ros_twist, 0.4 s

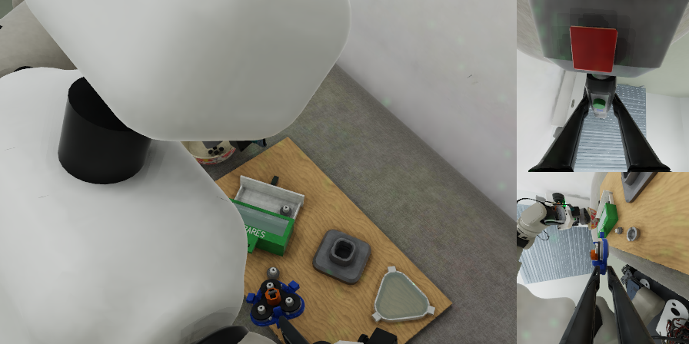R 141 -76 97, 21 92 -33, 0 -34 -94, 7. L 253 304 110, 0 74 -67, -99 -12 -12, 31. Camera -46 -261 819, 34 44 -83, 79 -61 0

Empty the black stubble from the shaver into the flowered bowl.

right_twist: {linear: {x: 0.000, y: 0.000, z: 0.000}, angular: {x: 0.00, y: 0.00, z: 0.00}}
right_gripper: {position: 0.000}
left_twist: {linear: {x: -0.002, y: 0.021, z: -0.007}, angular: {x: -0.42, y: -0.08, z: 0.01}}
left_gripper: {position: 0.000}
